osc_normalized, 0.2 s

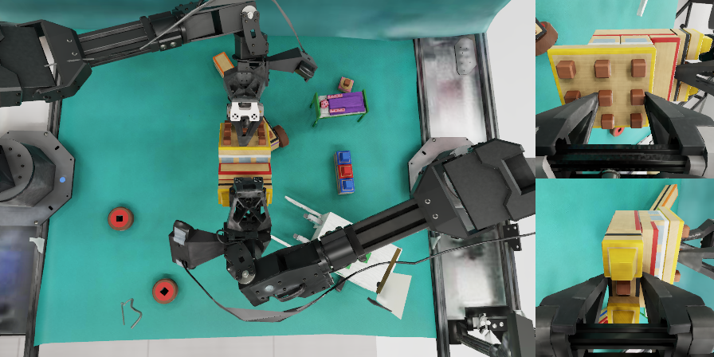R -49 -5 176, 72 7 -69, 70 -1 72, 32. L 60 1 178, -70 0 -71, -71 -3 70, 45. Camera -145 -12 826, 18 -5 -98, 0 -100 5

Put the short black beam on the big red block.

[-0.003, 0.002, 0.001, -0.006, 0.002, 0.003, -0.46, -0.003, 0.000, 0.002, 0.000, 0.000, 0.000, 1.00]
